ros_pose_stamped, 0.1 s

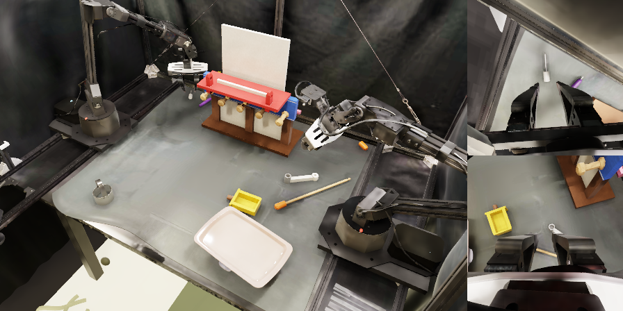R 65 -266 214, 18 54 -82, 96 -29 2, 18. L 343 318 49, 15 8 -99, 52 -85 0, 32. Camera -682 -461 855, 64 36 -68, 49 -87 0
right_pose: {position: {x: 0.0646, y: -0.2663, z: 0.2142}, orientation: {x: -0.763, y: -0.571, z: -0.248, w: 0.171}}
right_gripper: {position: 0.0184}
left_pose: {position: {x: 0.3425, y: 0.3180, z: 0.0491}, orientation: {x: -0.960, y: -0.269, z: -0.081, w: 0.021}}
left_gripper: {position: 0.0322}

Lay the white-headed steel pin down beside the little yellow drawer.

right_pose: {position: {x: 0.0646, y: -0.2664, z: 0.2142}, orientation: {x: -0.763, y: -0.572, z: -0.249, w: 0.171}}
right_gripper: {position: 0.0196}
left_pose: {position: {x: 0.3406, y: 0.3204, z: 0.0398}, orientation: {x: -0.961, y: -0.264, z: -0.078, w: 0.023}}
left_gripper: {position: 0.0332}
